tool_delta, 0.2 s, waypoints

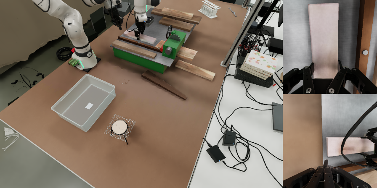R -183 705 1213, 31 94 -16, 83 -35 -45, 0. L -19 756 1162, -1 100 1, -49 0 -87, 64. Camera 868, -1 80 60, 100 1 0

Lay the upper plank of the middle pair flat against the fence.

R502486529503500501501 L506500504500503500524
